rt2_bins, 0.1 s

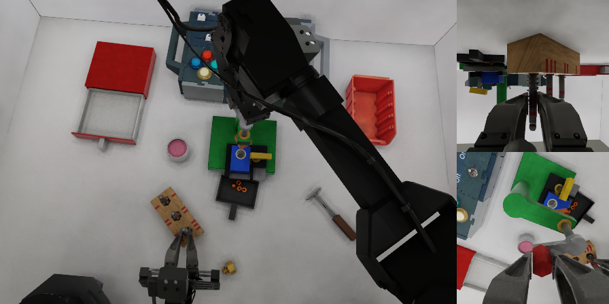R 404 16 271, 0 0 -100, -91 -42 0, 18. L 180 97 74, 94 4 -35, -5 100 0, 10. Camera 154 16 774, 29 1 -96, 9 -100 1

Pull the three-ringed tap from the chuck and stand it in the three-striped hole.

0 128 128 128 128 128 128 255 127 128 127 128 128 128 255
